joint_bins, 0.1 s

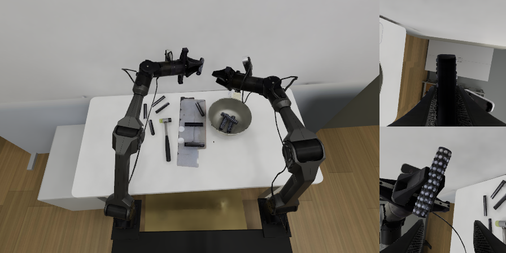R joints 8 103 -89 76 51 -16, 467 -84 345, 53 80 -28, 12 -40 -91, 44. L joints -13 136 -141 -72 62 -24, 530 -12 349, 31 -93 -21, 14 -17 98, 20. Camera -131 38 1007, 49 -1 -87, -3 -100 -1

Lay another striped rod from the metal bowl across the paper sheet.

127 128 135 119 124 107 116 126 125 141 136 127 157 35
